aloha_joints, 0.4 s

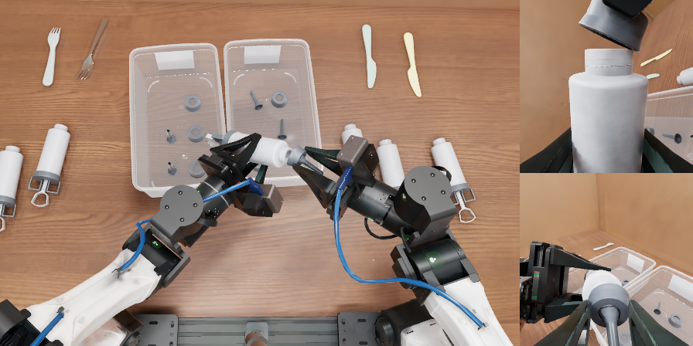R joints 19 47 29 6 -37 -7, 253 -64 266, 57 81 -17, 82 -57 -1, 31. L joints -39 71 21 47 2 56, 289 6 223, 75 -66 -5, -40 -40 -82, 43. Camera 22 35 892, 32 -4 -95, -1 -100 4
[-0.675, 1.232, 0.365, 0.813, 0.033, 0.971, 0.46, 0.327, 0.828, 0.511, 0.109, -0.644, -0.121, 0.33]

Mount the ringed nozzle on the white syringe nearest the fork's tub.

[-0.677, 1.245, 0.373, 0.819, 0.081, 0.970, 0.39, 0.325, 0.831, 0.511, 0.108, -0.642, -0.121, 0.26]
